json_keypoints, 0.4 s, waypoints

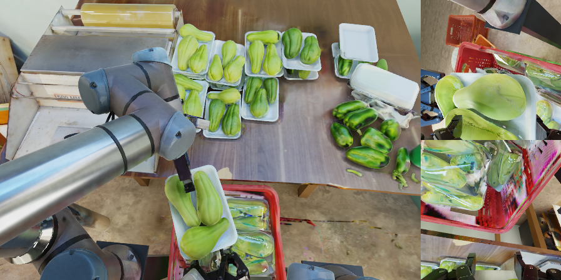R 78 34 149, 66 27 -70, -36 93 2, 53. L 230 95 182, -67 -27 -69, 64 26 -72, 87. Camera 74 2 752, 44 8 -89, 9 -100 -5
{"right": {"points": [-2.0, 2.4, 233.1, 90.8, 0.4, 148.7, 64.7, 68.6, 150.0]}, "left": {"points": [309.9, 127.9, 264.5, 264.0, 108.8, 142.7, 195.1, 81.3, 220.5]}}

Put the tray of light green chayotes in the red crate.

{"right": {"points": [-21.0, -3.2, 210.6, 71.1, -14.1, 126.3, 51.6, 55.7, 127.1]}, "left": {"points": [300.0, 93.9, 243.9, 253.4, 79.9, 121.7, 181.7, 58.3, 198.8]}}
